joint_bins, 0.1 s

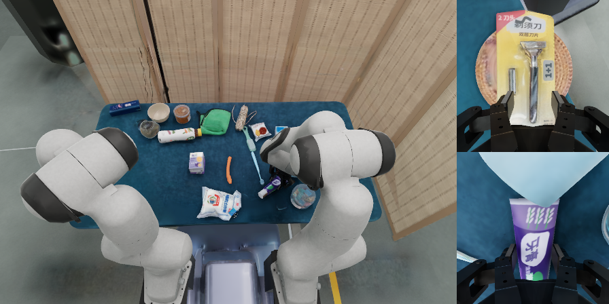R joints 15 13 -10 -152 33 153 -21, 366 -201 25, -17 19 -97, -76 -65 0, 42. L joints -5 5 57 -156 -5 146 126, 200 530 69, -15 -16 -98, -91 41 7, 46. Camera -148 27 1128, 52 0 -85, 3 -100 2

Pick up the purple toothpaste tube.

129 117 126 124 118 123 138 6 128 120 130 128 140 124 120 138
